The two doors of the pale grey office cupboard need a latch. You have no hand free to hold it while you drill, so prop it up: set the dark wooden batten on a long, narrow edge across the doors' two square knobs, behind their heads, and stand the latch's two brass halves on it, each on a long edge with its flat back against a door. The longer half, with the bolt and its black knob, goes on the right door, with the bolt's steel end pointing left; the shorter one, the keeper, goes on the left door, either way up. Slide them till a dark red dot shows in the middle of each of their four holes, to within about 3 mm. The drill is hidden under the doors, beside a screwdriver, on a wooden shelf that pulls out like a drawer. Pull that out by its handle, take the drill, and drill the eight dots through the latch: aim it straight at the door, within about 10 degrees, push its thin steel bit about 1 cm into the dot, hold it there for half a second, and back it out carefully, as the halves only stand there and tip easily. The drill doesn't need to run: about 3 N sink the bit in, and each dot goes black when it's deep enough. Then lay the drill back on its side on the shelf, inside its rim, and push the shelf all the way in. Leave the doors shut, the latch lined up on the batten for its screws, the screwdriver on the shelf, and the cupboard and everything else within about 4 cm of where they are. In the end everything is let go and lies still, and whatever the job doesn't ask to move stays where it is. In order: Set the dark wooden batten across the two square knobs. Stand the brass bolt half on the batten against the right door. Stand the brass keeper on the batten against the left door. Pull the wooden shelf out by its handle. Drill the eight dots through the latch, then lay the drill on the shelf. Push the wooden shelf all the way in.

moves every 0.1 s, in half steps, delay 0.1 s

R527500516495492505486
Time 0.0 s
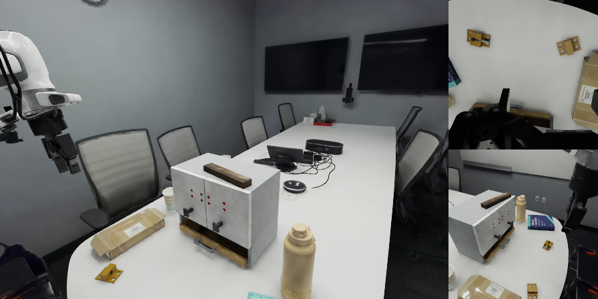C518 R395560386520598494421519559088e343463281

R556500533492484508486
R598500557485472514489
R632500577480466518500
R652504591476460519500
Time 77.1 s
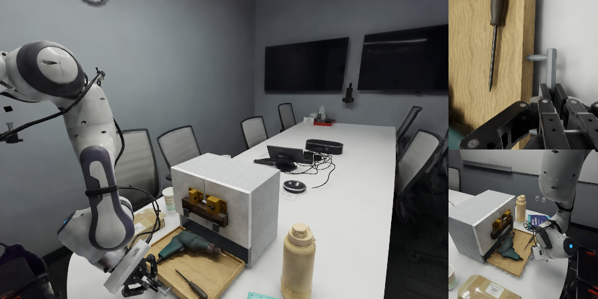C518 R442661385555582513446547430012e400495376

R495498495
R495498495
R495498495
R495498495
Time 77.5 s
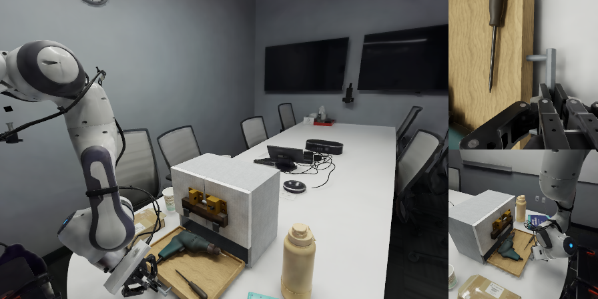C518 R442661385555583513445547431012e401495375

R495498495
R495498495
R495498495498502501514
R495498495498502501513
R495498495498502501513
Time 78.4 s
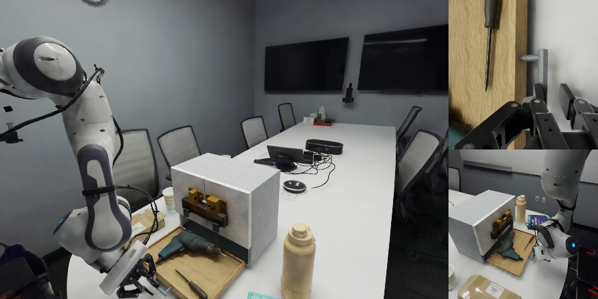C518 R440660383554583512444547431025e400493375

R509508510
R509508512
R509508510
R507508504
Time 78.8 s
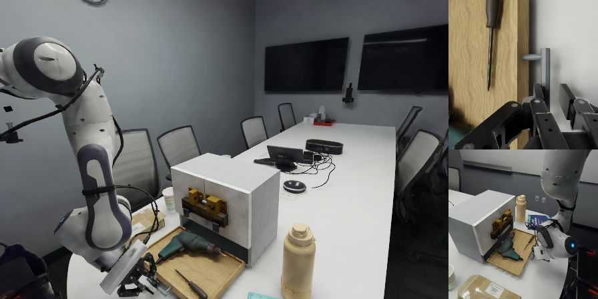C518 R440660385555583512444547432025e400493375

R501502498
R494494493
R483472492
R473450492
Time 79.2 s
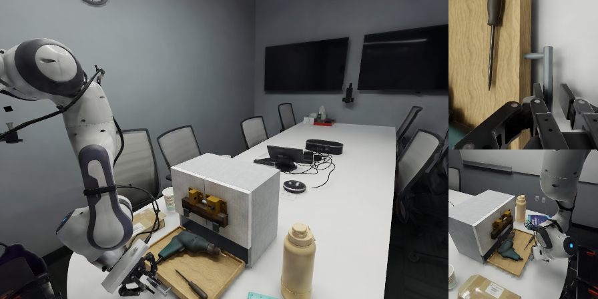C518 R440660385555583512444547431025e399493375

R469420492500506500540
R467394494499510502540
R473364499501520504540
R478342504502528508540
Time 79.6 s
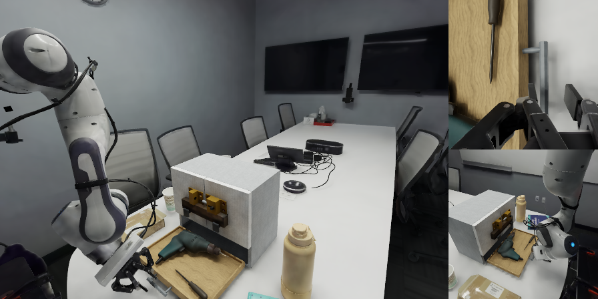C518 R437654385554584508441545433041e395488373

R484338502507538511533e459366374
R488342501510544514524e466372362
R492360494515548517515
R494378485515550517506
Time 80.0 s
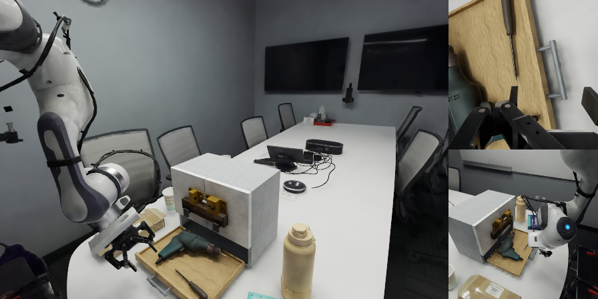C518 R435635389550587500426542447075e389473361

R495398483517552518500
R495412481517554518500
R497424480518556520500
R499432480520558522500
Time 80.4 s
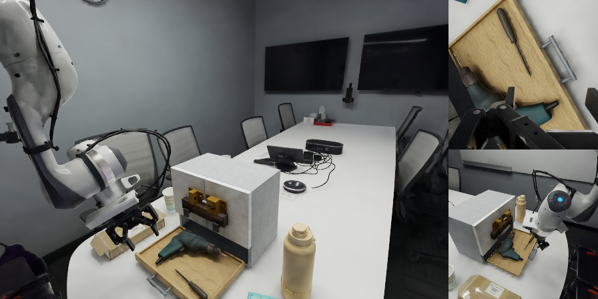C518 R437621391541591495411538474078e387463348

R501440479521560524500
R501446479523562523500
R499454482523562525500
R498460484523564525500
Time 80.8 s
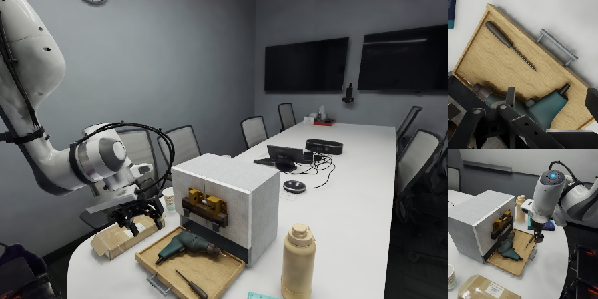C518 R439613393528596496405529509078e386459339

R498466486523564525500
R497472488525564525500
R497478490525564525500
R497484490525564525500
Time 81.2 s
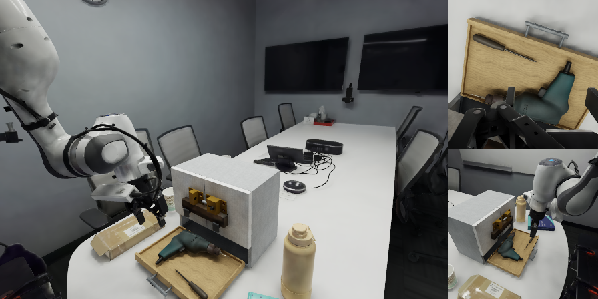C518 R442608394516599502411513544078e386458334

R497488490523562525500
R498492492523562523500
R499494498523560523500
R501496504524560523500
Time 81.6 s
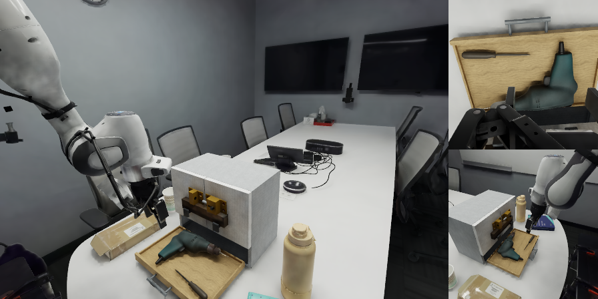C518 R445606395508599513431496572078e386458334

R504502507524560523500
R507508511524558523500
R512516513524558523500
R515524519524558523500
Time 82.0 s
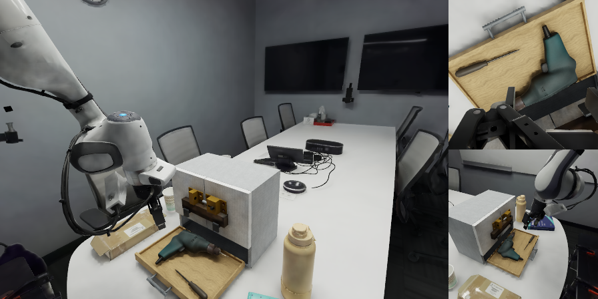C518 R447605397505597525459479589078e386458334

R519532524524558521500
R522538527524556521500
R523546533523554519500
R526552537523554519500
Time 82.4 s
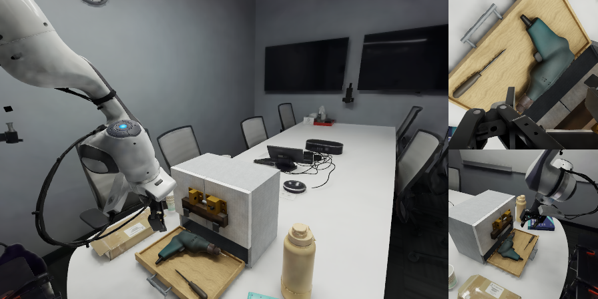C518 R450607399505593535487466593078e389460337

R529560542523552517500
R532568545524552514500
R536580551522548513500
R538590558521546511500
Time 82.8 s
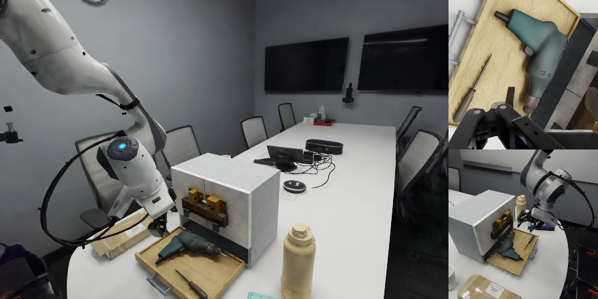C518 R454615404511589545520454586078e397466345

R539600564520542507500
R542608566517538504500
R538604560515528500500
R531596556510522499500
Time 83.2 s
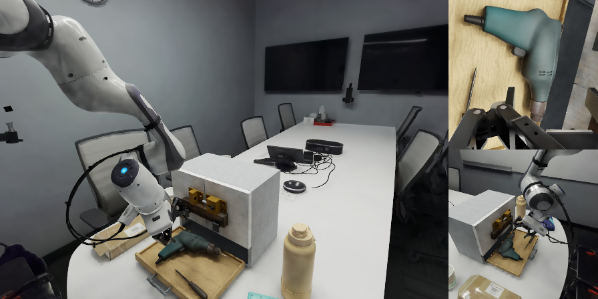C518 R459627411519585549541447575078e404475355

R525582549508514498500
R522568544505510497500
R520552536505508497500
R516542531505506497500
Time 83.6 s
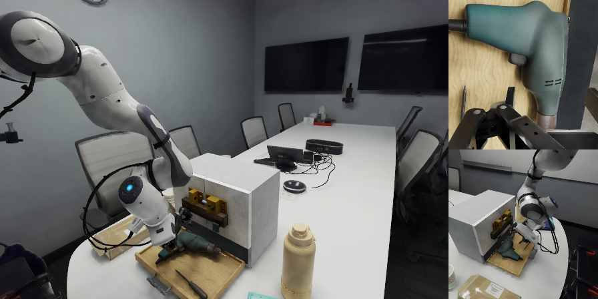C518 R462639417524584549547445569078e407486365

R512530524503504497500
R511520518
R508512514
R505506511
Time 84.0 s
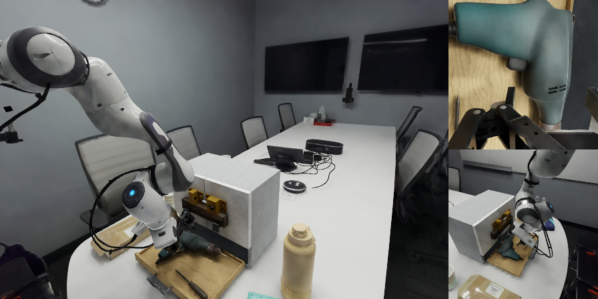C518 R463643420526583549548445568078e407490369

R504502507
R502502506
R500500506
R499502504
R499502504
R499502504
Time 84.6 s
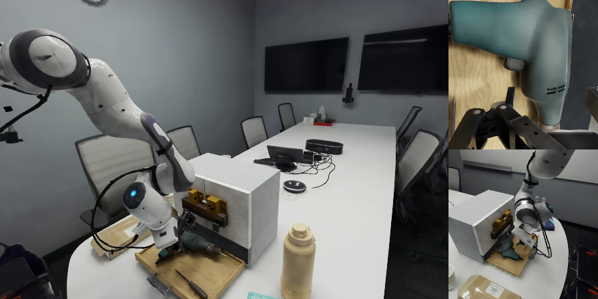C518 R464644420527583549548444568078e407491369

hold
hold
hold
hold
